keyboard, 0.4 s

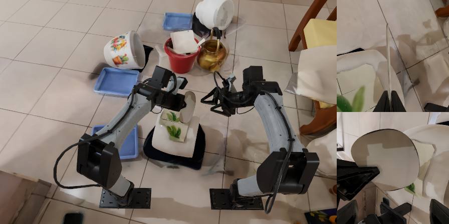R 150 628 420, -75 61 25, 62 78 -4, 73. L 51 658 441, 63 73 27, 72 -43 -54, 4. Camera 1008, -1 85 52, 100 2 0

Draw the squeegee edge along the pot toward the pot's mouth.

R> f1 k33 e25 j11 x9 L> i27 e31 j12 x4
